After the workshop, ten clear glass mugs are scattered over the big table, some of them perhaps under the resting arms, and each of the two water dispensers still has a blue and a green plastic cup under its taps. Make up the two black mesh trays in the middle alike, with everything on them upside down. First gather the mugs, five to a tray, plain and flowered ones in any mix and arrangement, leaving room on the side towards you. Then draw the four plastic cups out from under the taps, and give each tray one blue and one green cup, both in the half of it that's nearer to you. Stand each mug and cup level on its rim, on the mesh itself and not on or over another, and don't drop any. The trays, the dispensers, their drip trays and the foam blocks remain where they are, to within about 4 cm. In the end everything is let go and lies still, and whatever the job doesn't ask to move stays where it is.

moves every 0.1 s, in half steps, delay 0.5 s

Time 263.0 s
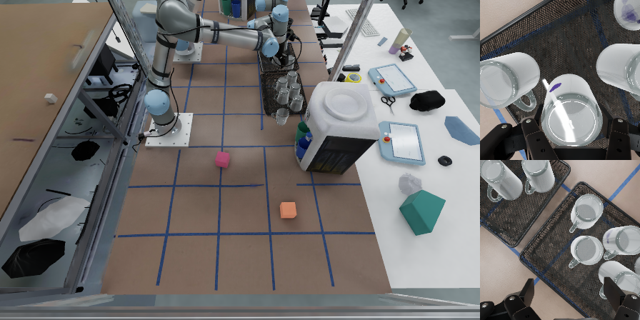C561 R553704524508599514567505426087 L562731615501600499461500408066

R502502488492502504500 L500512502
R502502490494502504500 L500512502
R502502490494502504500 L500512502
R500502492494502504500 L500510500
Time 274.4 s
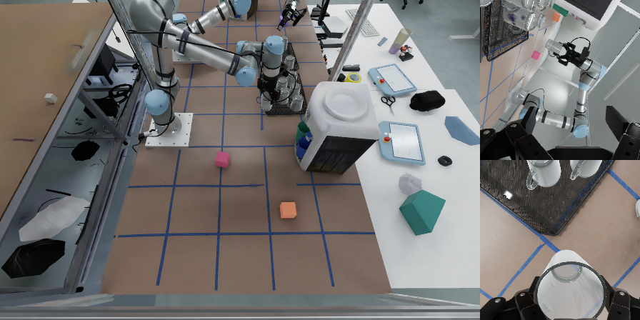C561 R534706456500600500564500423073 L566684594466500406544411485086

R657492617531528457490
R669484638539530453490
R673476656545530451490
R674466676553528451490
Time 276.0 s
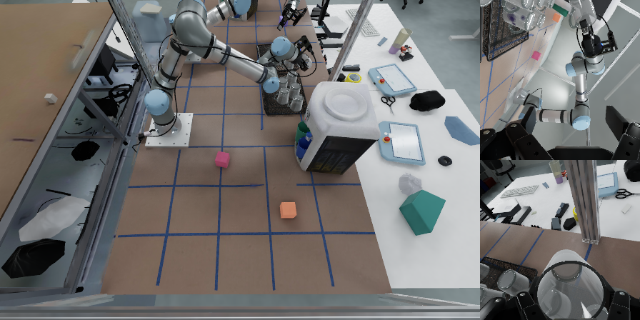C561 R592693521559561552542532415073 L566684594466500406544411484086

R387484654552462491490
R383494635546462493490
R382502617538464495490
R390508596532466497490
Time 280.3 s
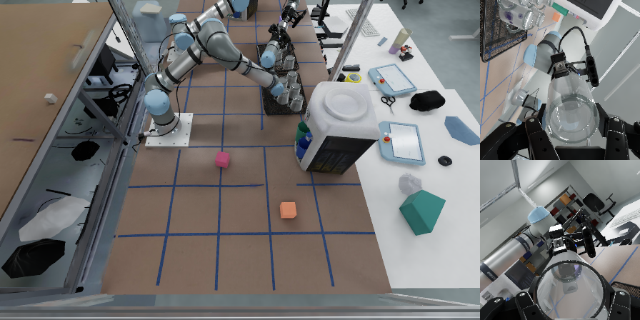C561 R563684585534500594570567474080 L565684589466500406544411485061

R489502450490504502500 L521532532542498497490
R493504450484508504500 L521538524554496497490
R497506450478512506500 L520538520562496495490
R499508448474514507500 L520540518564494495490
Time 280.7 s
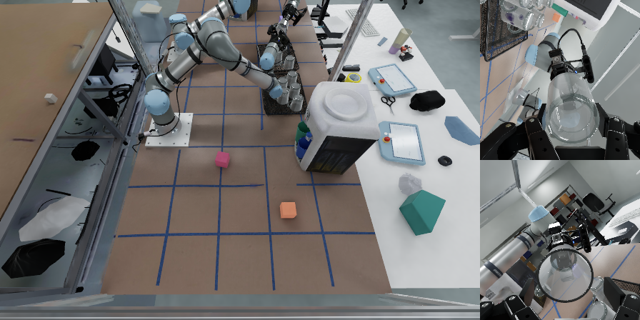C561 R562684580534501594570567474087 L566683593466501406544411484061

R501510448472516507500 L520542514566494495490
R501510448472518507500 L520542512568492493490
R501510448470518507500 L522542514568492493490
R501512448470520507500 L522542514568490493490
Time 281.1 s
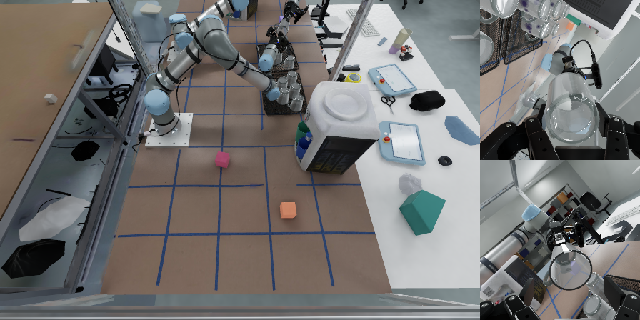C561 R560685575535504593569567471087 L569687597467515407543415471061

R503512448470520507500 L522540514568488493490
R503512448470520507500 L522540514568486491490
R503512448472522507500 L522540514568486491490
R501510446472522507500 L522540514566486489490
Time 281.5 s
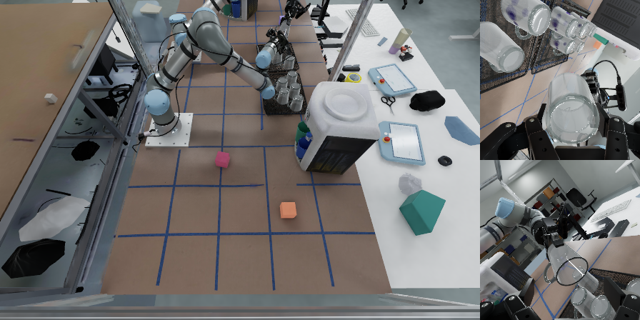C561 R560686569541515590565565460087 L571691598469540414542425450061

R501510448472522505500 L522540516566486489490
R499510448472522505491 L524542515566484487490
R501510450472522505491 L524542515566484487490
R501510448472524503491 L524544515566482485490
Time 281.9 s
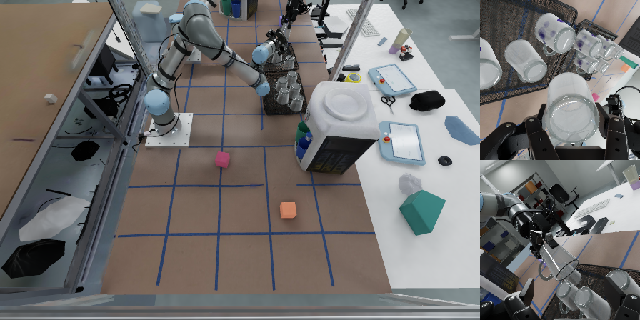C561 R561687563548527584559561447087 L573696600474564428542440432061

R501510448472524503490 L522544516564482485490
R501510448474524503500 L522544516562482483490
R499510448474524501500 L522544516560484483490
R499510448474524501500 L520546514554484483490
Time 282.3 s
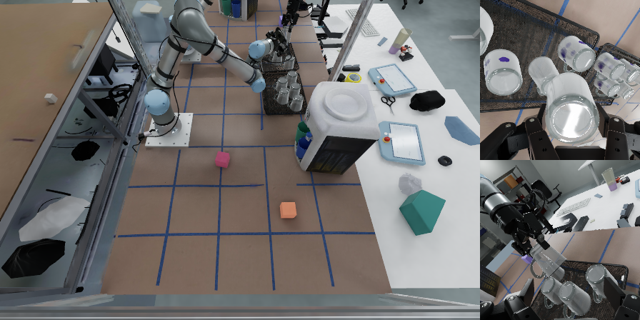C561 R561689557554538575552555435087 L576701601481583447544459420061

R499510450474524501500 L518546514550486485490
R501510450474526499500 L516546512542488487490
R501510450474526499500 L514546510536488487490
R501510448476526499500 L510548508526492491490
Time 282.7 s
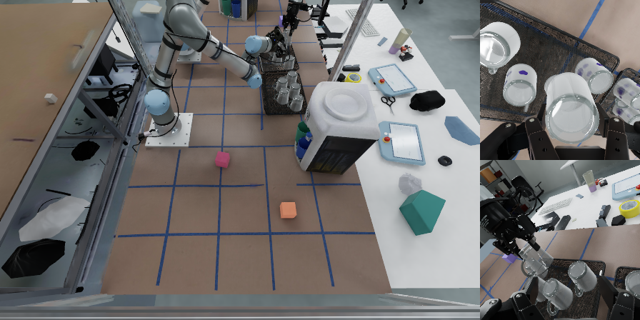C561 R562690551561546564545547424078 L578706603489595470548478415061

R501510448476526497500 L508550506518494494490
R501510448476526497500 L504550504510496496490
R501510448476526495500 L502554502506498498490
R499508448476526495500 L502556502
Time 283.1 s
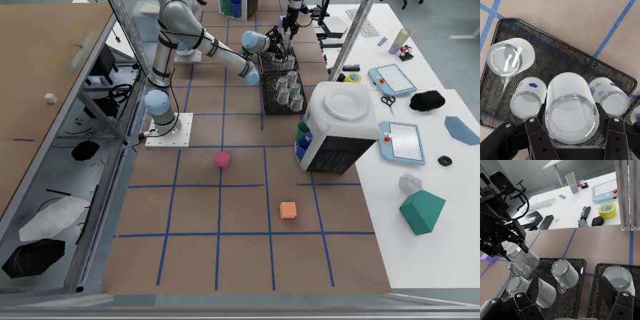C561 R562691545567553552536539415078 L580712604497599490552493415061

R499508450478526494500 L500554502
R499506460482520496500 L500546502
R499506464484518496500 L500542502
R499504466486516496500 L500540502
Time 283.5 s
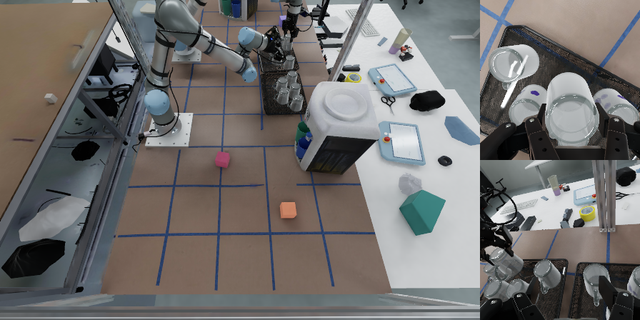C561 R563692539573557539527529408078 L581717605500600499554499416061

R499504468486516494500 L500540502
R499506468486516494500 L500538502
R499506470488516494500 L500536502
R499508472488514496500 L500532502
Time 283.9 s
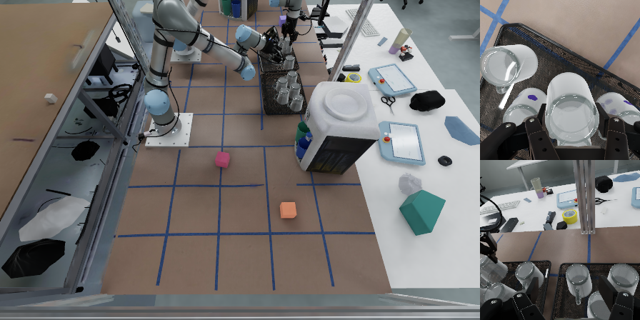C561 R563693533577558526518520404078 L581722605501600500555499416061

R499508474490512496500 L500528502
R500506478490512496500 L500526502
R500506480492510496500 L500524502
R500506482492510496500 L500522502
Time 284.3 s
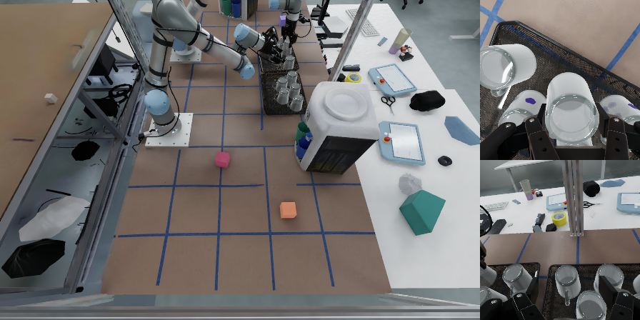C561 R563694530580558517512514402078 L581726605501600500555499416061

R500504482494508496500 L500520502
R500504484494508496500 L500518502
R500504486494506496500 L500516502
R498504488494506498500 L500516502
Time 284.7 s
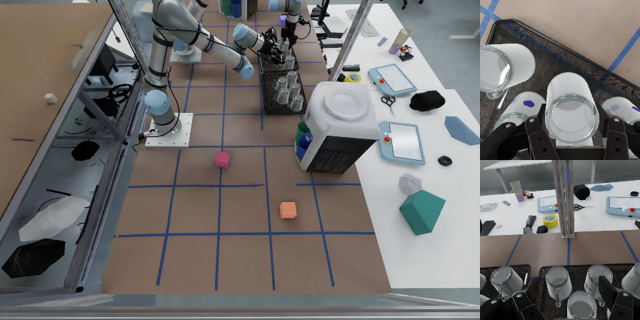C561 R563694527582557510507509401078 L581728605501600500555499416061

R498504488496506498500 L500516502
R498504490496506498500 L500516502
R500504490496506498500 L500514502
R500504490496504498500 L500514502
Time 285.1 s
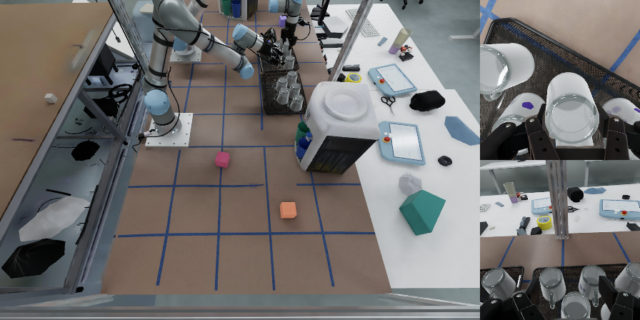C561 R563695525583556506503506400078 L581730605501600500555499416061

R500504490496504498500 L500514502
R500502490 L500514502
R500502490496504498500 L500514502
R500502492 L500512502
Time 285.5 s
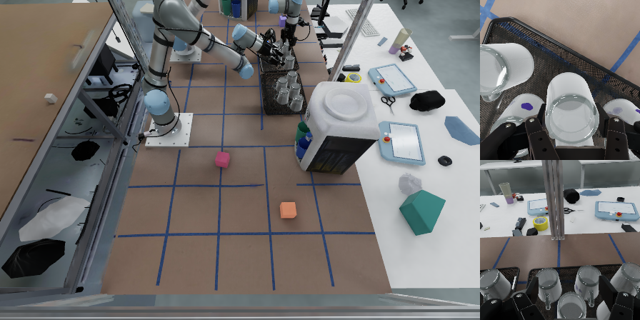C561 R563695523584555502501504400078 L581730605501600500555499416061

R500502492 L500510502500500502515
R500502492498504498500 L500510502500500502515
R500502492498504498500 L500510502500500500515
R500502494 L500508502500500500515
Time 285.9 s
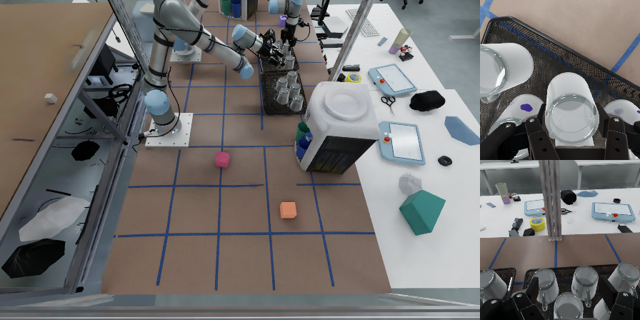C561 R563695522584554500499502400078 L581731605501600500555499416061

R500502496 L502504502500500500512
hold
hold
hold
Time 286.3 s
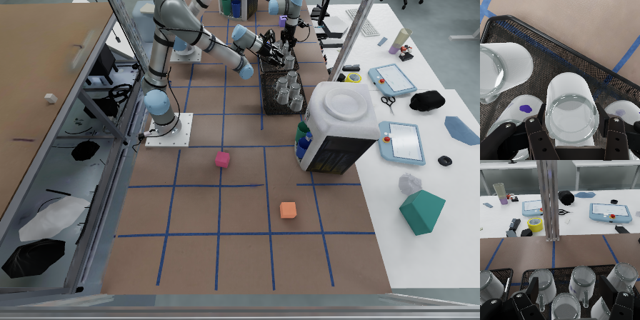C561 R563695521584554498498501400078 L581732605500600500555500416062

hold
hold
hold
R504504490
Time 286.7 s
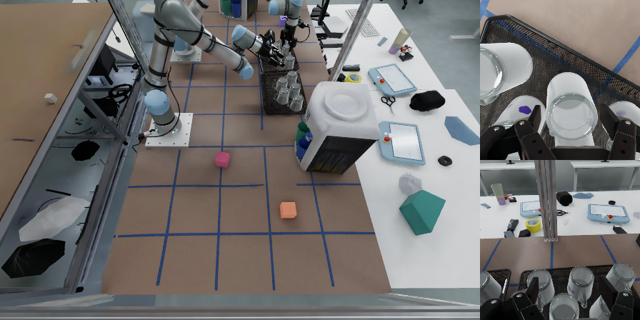C561 R563695521585553497496500400078 L581733605500600500555500416075

R515512462498500502500
R530524419498500504500
R547536365496500508500
R560548311498500510500
R565558259498500512500
R550544301498500508500
R541546269500500508500
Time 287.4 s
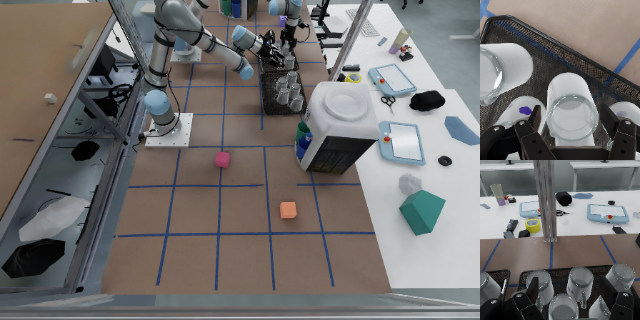C561 R564696519585553497496500400078 L582733605500600500555500416075

R528546241500500506500
R519536290
R507536256
R488534234502498502500
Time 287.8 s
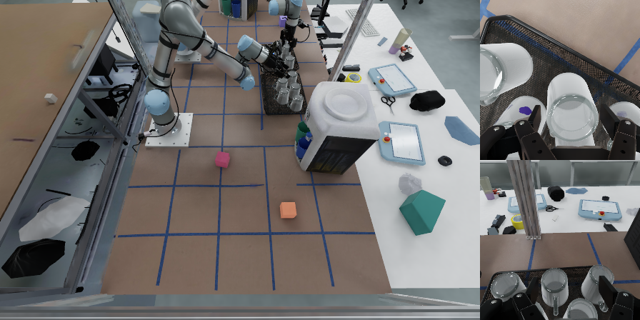C561 R571702499582557496496499400078 L582733605500600500555500416075

R485526284
R469524261502498498500
R451520253
R458514303
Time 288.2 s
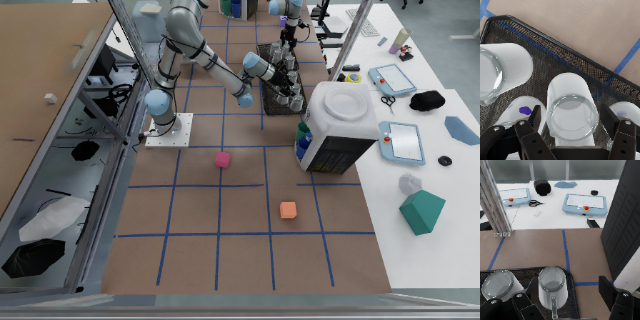C561 R575707472581559496496499400078 L582733605500600500555500416075

R442510293502500494500
R430504295500500490500
R420500296500500488500
R416496310500502488500
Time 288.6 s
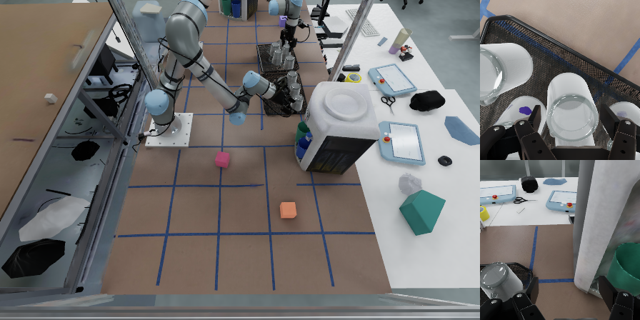C561 R574711443580560497497500400078 L582733605500600500555500416075

R423494342500502488500
R437494383500502492500
R458494425498500494500
R475494457
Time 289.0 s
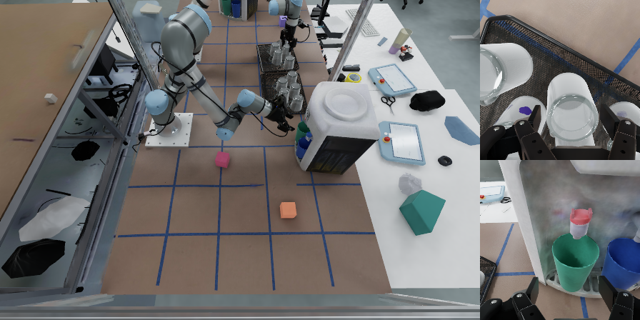C561 R567713418581558498497500400078 L582733605500600500555500416075

R487496476
R494496488
R496496494
R498496498
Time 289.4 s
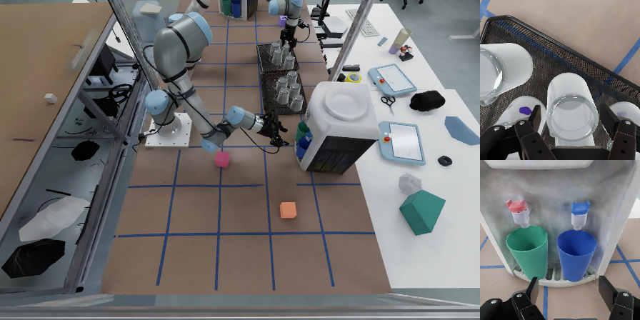C561 R558713398584554497496501400078 L582733605500600500555500416075

hold
hold
hold
hold
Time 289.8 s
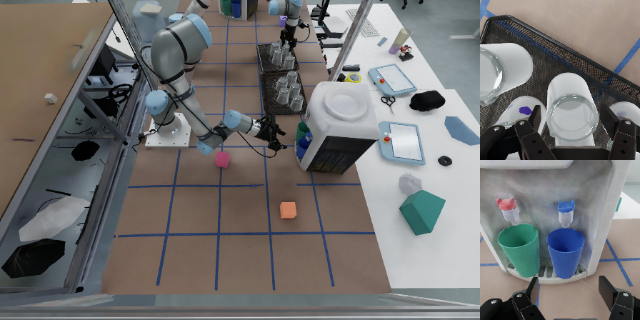C561 R556713394584553497497500400078 L582733605500600500555500416075

hold
hold
R508508500 L498488498
R518512500 L498476498
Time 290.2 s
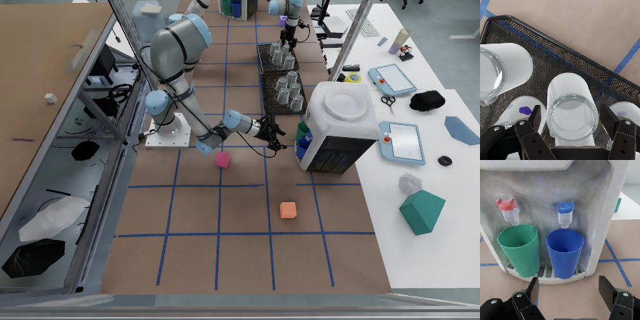C561 R556712394585553497497500400078 L582733605500600500555500416075

R526518499 L498464498
R532522499 L498454498500498498500
R534524499 L500448498
R536524499 L500446498
R536524499 L500446498
R534522499 L500448498498498498500
R534522499 L498452494496492496512
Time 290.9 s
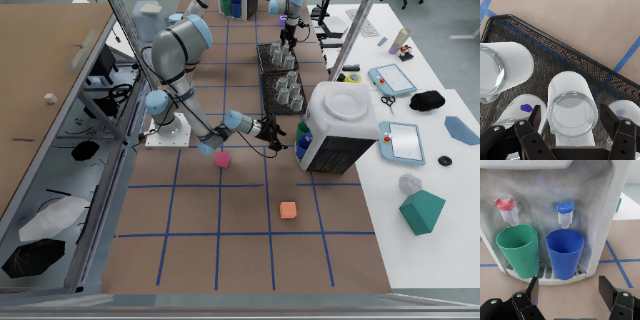C561 R557713393585553497497500400078 L581732605500600500555500416075

R534522499 L494454488492486494512
R536522499 L488458482488480492512
R536524499 L482462478486474490511
R536524499 L477468472482468488500
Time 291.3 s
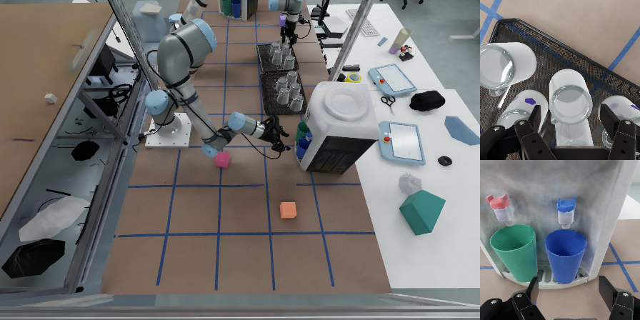C561 R561716393585553497497500400078 L581726605501600500555499417075

R536524499500502500500 L475470471480464486500
R536524499 L475474469478462486500
R536524499 L473476467476462487500
R536524499 L473480467474462487500
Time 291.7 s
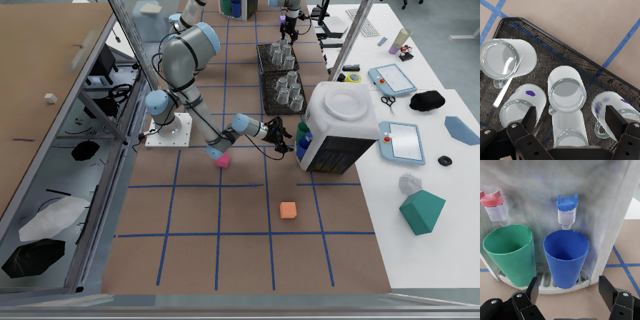C561 R565718393585553497497500400078 L580721603503600497559496419086

R536524499 L471482465474460487500
R536524499 L471484465472460489500
R536524499 L471484465472460489500
R536524499 L471484465470460491500
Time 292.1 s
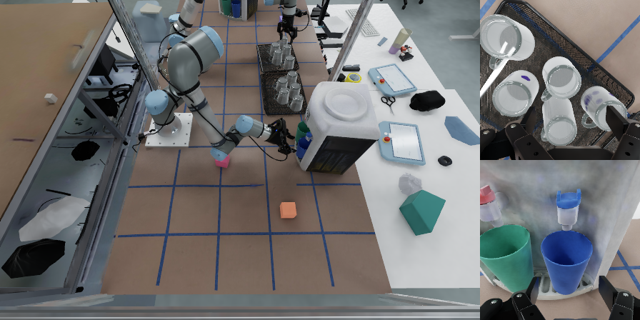C561 R569721393585553497496500400078 L577717600509599490569487429087

R536524499 L471484465470460491500
R536524499 L471484465468462493500
R534522499 L471484465468462493500
R532522499 L471486465468462495500
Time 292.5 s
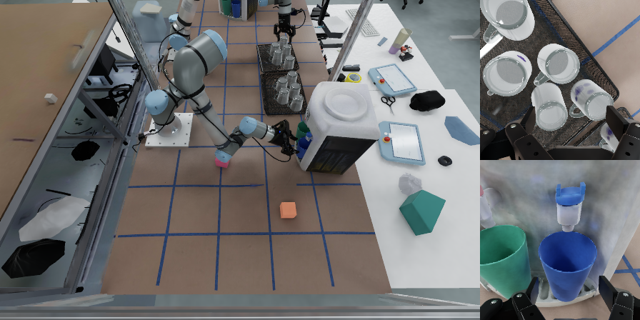C561 R574724393585553496496500400078 L574715595516597481579476443087

R526518499 L473486469470466495500
R520516500 L477488472474472497500
R518514500 L477488472474472497500
R516514500 L475488471472470497500
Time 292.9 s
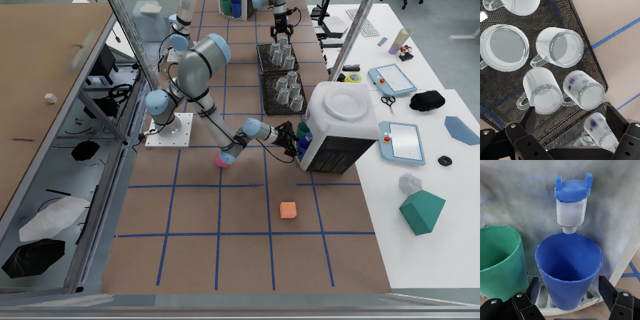C561 R578726393585553496496499400078 L570714591524593472586467461087

R514512500502500500460 L477488472472472499500
R510510500502500500460 L479488476474474499500
R506506502502500500460 L479488474472474499500
R504506502 L477488472470472499500
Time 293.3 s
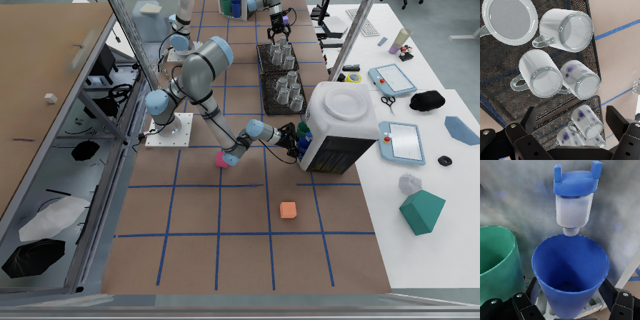C561 R581728393585553496496499400078 L567712587530589465589461478087

R502504502500500500460 L475486469466470499500
R502504502500500500460 L473486467464470501500
R494496502500500500460 L471486467462470501500
R484488502 L471486465460470503500
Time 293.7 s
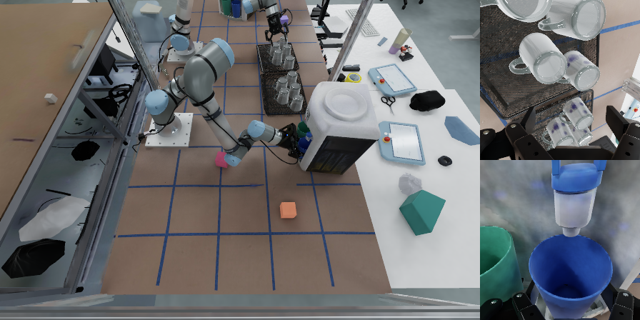C561 R583729393585553496496500400073 L564711583535584459591459493087

R472486503 L469484465460470503500
R464486503 L469484465460470503500
R458486501 L469484465458472505500
R454488503 L469484465458472505500
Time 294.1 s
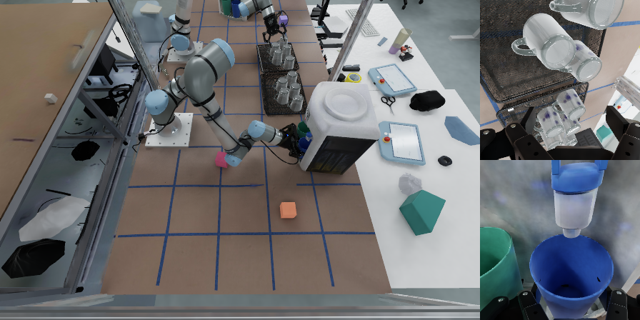C561 R583729393585553496496500400069 L562710580541578453590458510087

R452490503 L469484465458474505500
R450492503 L469486465456474507500
R450492503 L469488465456476507500
R450492503 L469488465456476507500
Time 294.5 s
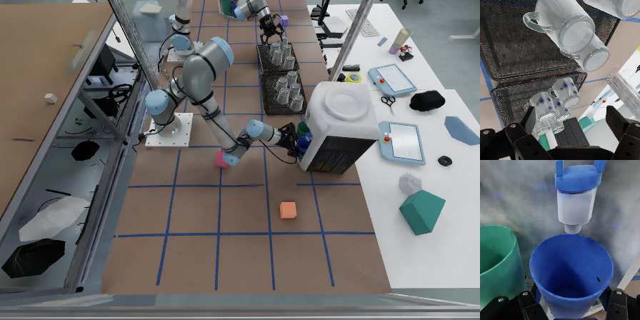C561 R581729393585553497496500400069 L558708575546570446589463527087

R452490503 L469488465456478509500
R452486503 L469490465454478509500
R456480503 L469488465454480509500
R458474501 L469488465454480509500
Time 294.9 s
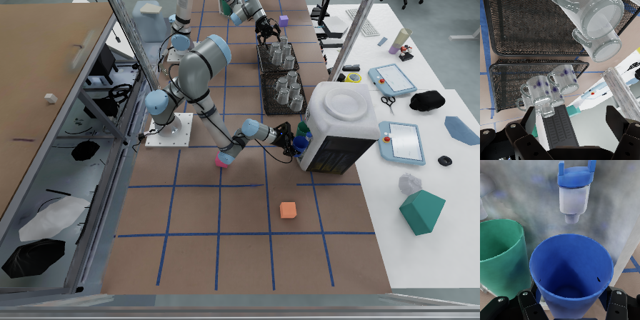C561 R575728394585553497496500400069 L554706571552561440585471543087

R460468501 L469488465454482511500
R462464501 L469488465452482511500
R464462501 L469486465452484511500
R466462503 L469484465452486511500
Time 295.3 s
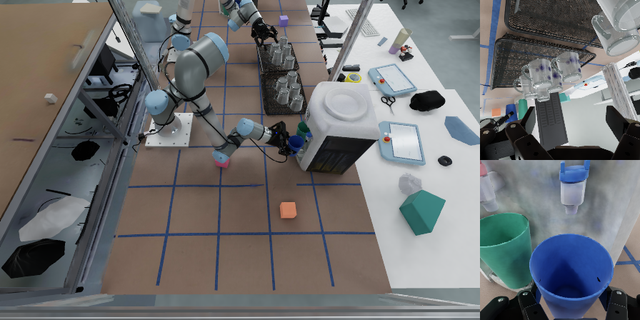C561 R569727394585553497496501400069 L551705566556551435581482556087

R468460503 L471478467450486511500
R468460503 L471476469450488513500
R468460501 L473472471450490513500
R468460501 L473470471452490513500
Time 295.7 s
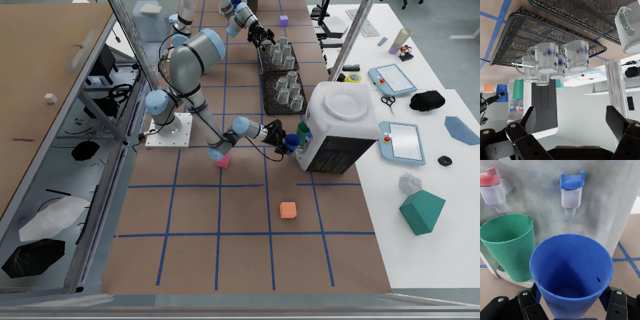C561 R565724395585553497496500400069 L547703562560540431577497564087

R468460501 L475468473452492513500
R468460501 L477466472452494513500
R468460503 L477464472452494513500
R468460503 L477464472452496513500
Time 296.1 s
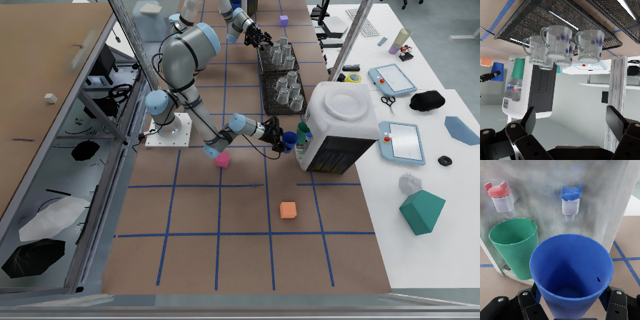C561 R561719395585553497496500400069 L544700558563528427572514568087

R468460503 L477464472450496513500
R468460503 L477464474450498513500
R476468501 L484474480462498509500
R482478500 L488484488474500507500
